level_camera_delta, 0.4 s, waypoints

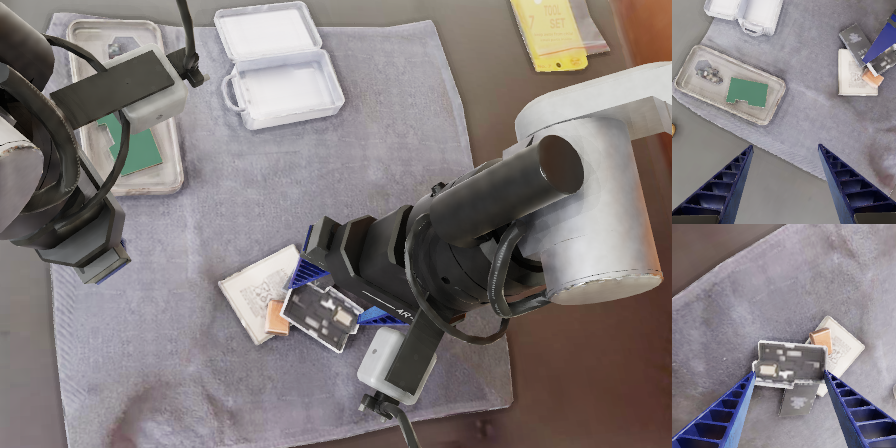R 236 688 228, -24 97 -5, -93 -22 28, 70. L 29 626 266, 40 87 30, 61 0 -80, 70. Camera 711, 30 87 38, 94 -33 0

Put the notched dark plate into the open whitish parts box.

R499477504500506500459 L500500500500500500499
